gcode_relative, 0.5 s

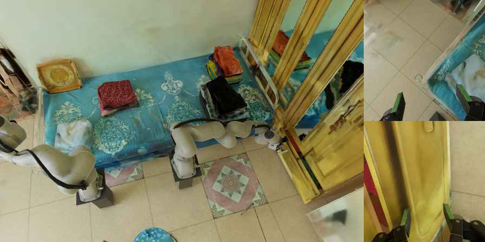R -2 -1227 311, 3 -63 -78, -3 78 -63, 59. L 210 691 892, 32 38 -87, 77 -64 0, 88. Camera -715 -168 2207, 51 -12 -85, -23 -97 0

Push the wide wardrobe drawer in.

T1 G91 G1 X-0.1 Y-0.5 Z0.2 A-0.1 B0.0 C-0.1 S58.7
